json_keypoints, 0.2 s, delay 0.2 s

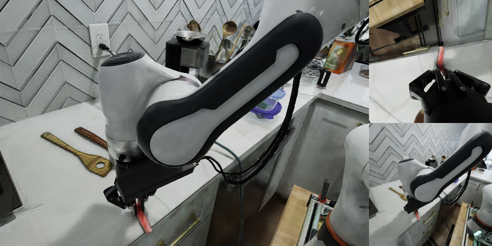R 422 274 13, -4 -1 -100, 35 94 -2, 14. Camera 157 518 471, 46 -71 -53, -81 -58 7
{"arm": {"points": [427.0, 275.0, 133.3, 416.4, 258.2, 13.8, 428.1, 289.9, 13.1]}}

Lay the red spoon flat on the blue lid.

{"arm": {"points": [424.2, 271.8, 131.4, 419.9, 262.2, 11.5, 426.8, 281.0, 11.4]}}
